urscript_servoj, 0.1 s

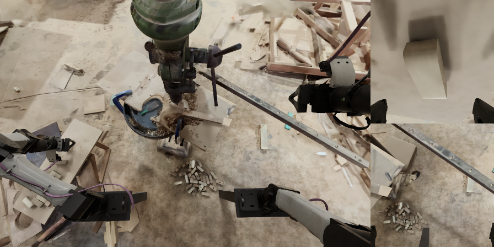R joints -13 74 91 -77 -7 -12, 280 -356 310, 50 1 -86, 1 -100 0, 90. L joints 56 156 89 -18 20 -117, 291 637 -187, 33 -12 -94, 16 98 -7, 70. Camera 58 1 718, 35 -2 -94, -2 -100 1
servoj([-0.2314, 1.2908, 1.5838, -1.3496, -0.1233, -0.2154]) # right
rq_move(0) # right
servoj([0.9757, 2.7208, 1.5610, -0.3200, 0.3483, -2.0374]) # left
rq_move(56) # left

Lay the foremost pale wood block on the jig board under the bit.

servoj([0.9732, 2.6622, 1.4826, -0.2811, 0.2453, -2.0540]) # left
rq_move(80) # left
